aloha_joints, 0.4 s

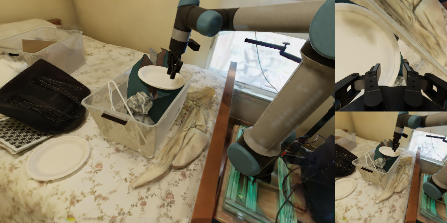R joints -211 -94 107 -105 -81 107, 484 -90 354, 10 12 -99, -68 73 1, 40. Camera 217 562 715, 29 -70 -65, -90 -44 8
[-3.678, -1.636, 1.861, -1.827, -1.420, 1.862, 0.47]

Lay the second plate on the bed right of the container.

[-3.651, -1.630, 1.931, -1.906, -1.427, 1.888, 0.47]
